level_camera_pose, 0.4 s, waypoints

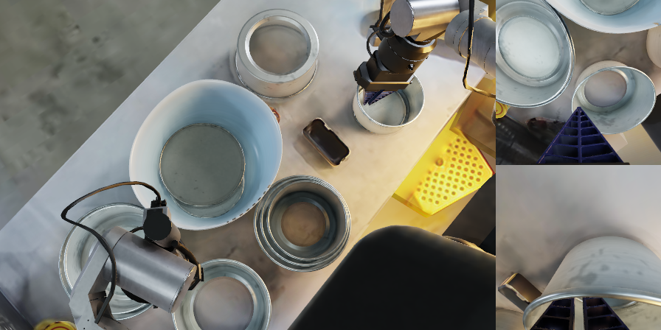R 269 1062 400, -20 97 -15, 97 21 10, 11. L -134 919 7, 0 100 0, 100 0 9, 0. Camera 1087, 0 97 23, 100 0 0
R567766350480597485597521510011 L467730252500600500600500509000

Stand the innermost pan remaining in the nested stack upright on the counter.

R567745349480597485597521509010
